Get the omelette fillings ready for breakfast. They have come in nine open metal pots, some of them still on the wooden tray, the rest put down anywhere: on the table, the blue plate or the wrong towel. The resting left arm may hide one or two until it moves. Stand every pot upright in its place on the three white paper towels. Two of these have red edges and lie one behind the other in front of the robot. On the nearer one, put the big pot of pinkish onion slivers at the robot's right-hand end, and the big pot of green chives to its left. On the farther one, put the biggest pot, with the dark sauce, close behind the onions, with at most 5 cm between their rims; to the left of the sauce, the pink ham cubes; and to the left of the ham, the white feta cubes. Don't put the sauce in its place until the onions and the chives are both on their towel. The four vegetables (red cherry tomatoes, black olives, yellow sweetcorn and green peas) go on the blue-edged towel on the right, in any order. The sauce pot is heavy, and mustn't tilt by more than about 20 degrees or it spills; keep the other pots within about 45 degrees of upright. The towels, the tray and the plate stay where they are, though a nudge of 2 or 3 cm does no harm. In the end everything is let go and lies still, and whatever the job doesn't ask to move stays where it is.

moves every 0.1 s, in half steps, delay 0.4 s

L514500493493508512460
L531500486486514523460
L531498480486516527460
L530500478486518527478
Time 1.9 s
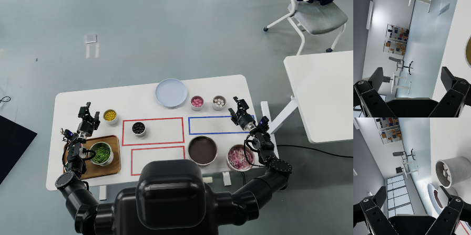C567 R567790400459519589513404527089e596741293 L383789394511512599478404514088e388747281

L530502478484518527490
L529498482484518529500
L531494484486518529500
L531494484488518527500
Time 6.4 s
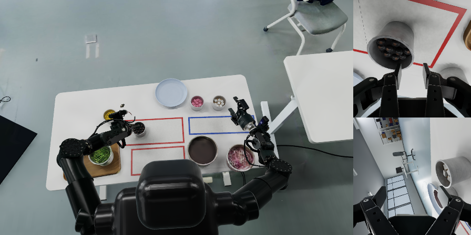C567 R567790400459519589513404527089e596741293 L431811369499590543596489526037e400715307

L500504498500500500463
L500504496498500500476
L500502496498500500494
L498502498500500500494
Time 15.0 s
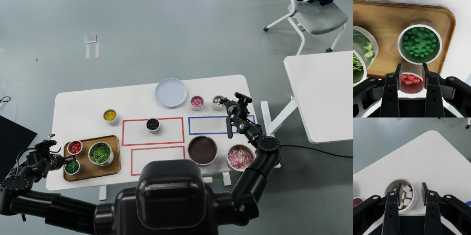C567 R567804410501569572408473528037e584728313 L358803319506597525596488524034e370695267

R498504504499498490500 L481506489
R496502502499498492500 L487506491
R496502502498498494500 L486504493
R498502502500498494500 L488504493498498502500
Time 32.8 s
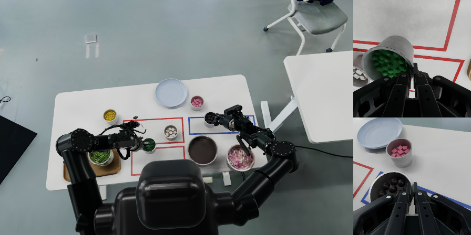C567 R549805387462570561411489456007e595720305 L450803342509597522599488511006e412692309

R504522496 L518530499e530520508
R502516496 L512522499
R502514496 L506518498
R500514496 L502518498
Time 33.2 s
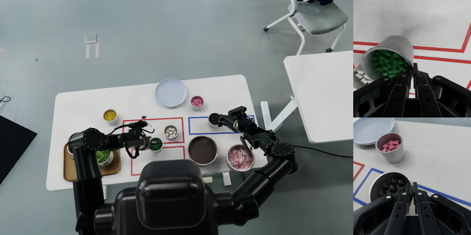C567 R554809387463570561410489458007e595722304 L458808344510597522599488510006e419697312

R500514496 L500520498
R500512496 L500518498
R500514496 L500518496
R500516496 L500518496
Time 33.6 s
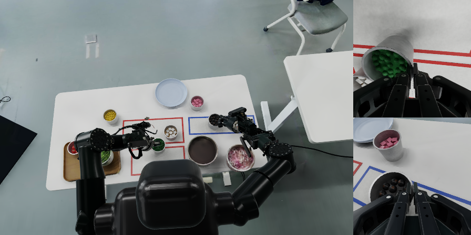C567 R555812387463570561410489458007e595724305 L460812344510597522599488510006e423700313

R500512496 L500512496
R500506496500500500530 L500506498500502500530
R500504496500500500530 L500504498500502500530
R500506494498500498522 L498504498500502502523
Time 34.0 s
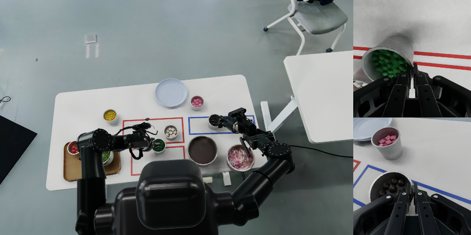C567 R555813387463570561410489458007e594725305 L460814344510597522599488510006e423702314

R504506496498500498505 L498504496500500502506
R502504496 L498504496
R502504496 L498504496
R500504496 L498502498
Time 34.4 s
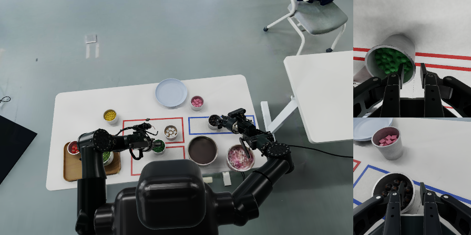C567 R554814387463570561410489458035e594726305 L461815344510597522599488509034e424703314

hold
hold
hold
hold
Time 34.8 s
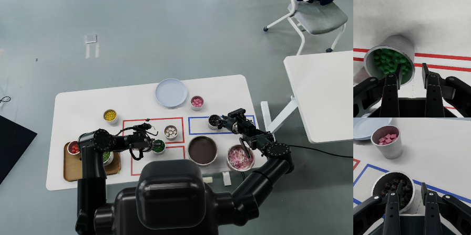C567 R554814387463570561410489458035e594725305 L460815344509597522599488509034e424703314

R502480500 L498486500
R504462500 L496470500
R498440500 L499454508502502498500
R490432495 L503448514504504498500
R475434484500498500500 L514456531508508499500
R466442476498496500500 L523466544510514499500
R456448471498494500500 L531478550512516499500
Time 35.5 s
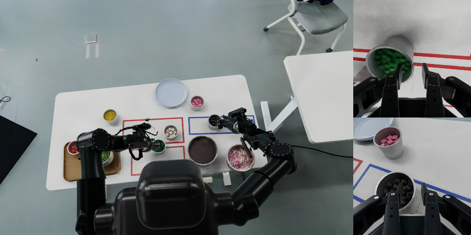C567 R555810385463571560410489458035e596722304 L460812343509597521599489508034e423701313

R456450471498496498500 L535486550512516499500
R452454467498496500500 L535492548510518499500
R450456467498494500500 L535498546510518499500
R471474480 L522502526506510498500
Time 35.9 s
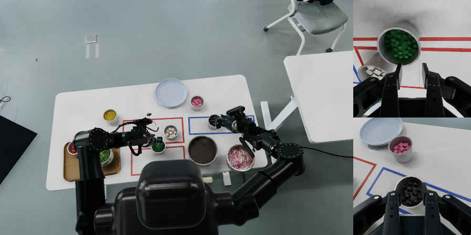C567 R549799381463572558411489456035e599715301 L463805349511596526599488500034e424696312

R471478484500496500500 L519506521506508498500e496524504
R469482478 L518506527506510498500e496530506
R463478478498496500500 L518508525504508498500
R481486489 L513506515
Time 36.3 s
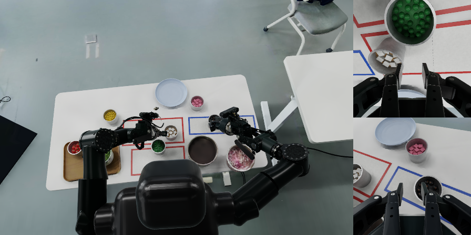C567 R540792374462574555412489453035e600710300 L469803359515594531599488488034e428698313

R482488493 L513504511502504498500
R481492489 L511504513504506498500e492522501
R479490489500498502500 L509506513504506498500e490524501
R483490491 L505506510
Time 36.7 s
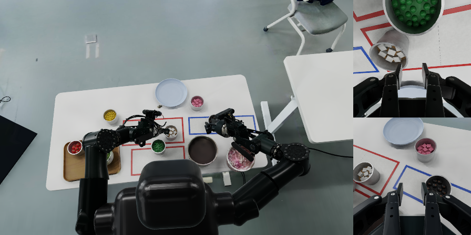C567 R535789369461575553413489452035e600709300 L472804364517592534598488481034e428703314

R486492493500498500500 L505504510502502500500
R484492493 L509502509
R484492493 L510504507502504498500e494518502
R484492493498498500500 L507504509e490522501
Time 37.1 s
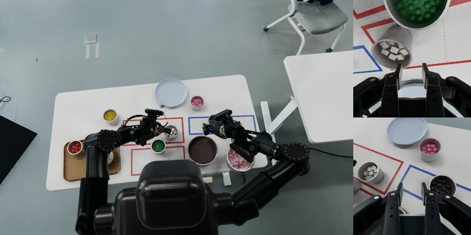C567 R532788367461576553413489451035e600708300 L474805367519591535597488477034e428706314

R490494497 L502504504
R494494502 L498500504
R496496502
R496496502
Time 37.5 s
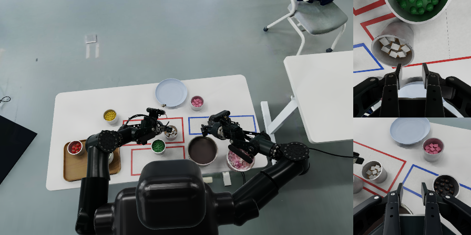C567 R530787365461576552414490451035e600708301 L476806368520591537596489474034e428708314

hold
hold
hold
hold
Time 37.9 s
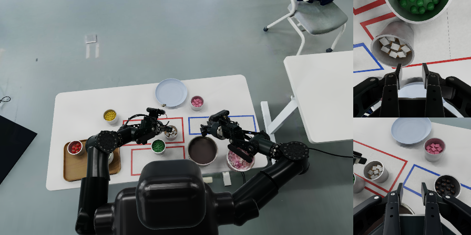C567 R529786365461576551414489450035e600708301 L476806369521591536596488474034e428710314

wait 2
L502520500
L504538498
L506544494
L508536495
L506526496e498534496
L504520496e494530498
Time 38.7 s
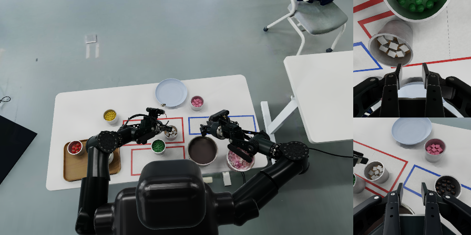C567 R529786365461576551414489450035e599708301 L476808369521591537596488475034e428711314

L500514494498500500465
L498506498500500500465
L502500498500500500478
L502500498500500500494
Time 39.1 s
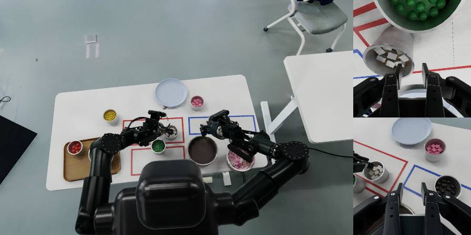C567 R529786365461576551414489450035e599708301 L477815369521591537596488474034e429717314

L502500498500500500494
L502500498500502500494
L502488498
L502476500
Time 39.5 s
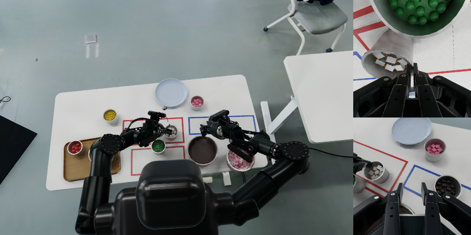C567 R529786365461576551414489450035e599708301 L477815369521591537596488474006e429718314

L500460506
L497452508
L498468506
L497486508
L500496504
L500496504
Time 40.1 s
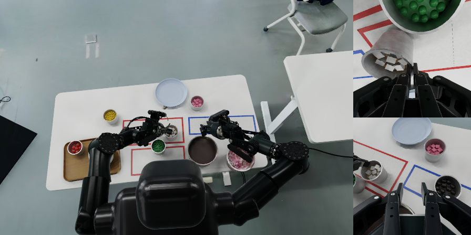C567 R529786365461576551414489450035e599708301 L477811368521591536596488474006e428716314

L500496504
L500496504
L500498504
hold
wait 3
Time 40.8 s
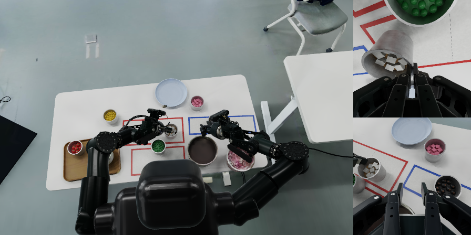C567 R529786365461576551414489450036e599708301 L477808368521591536596488474006e427713314

L486494507
L469490516
L450484527
L442482528
L434482528
L432484526
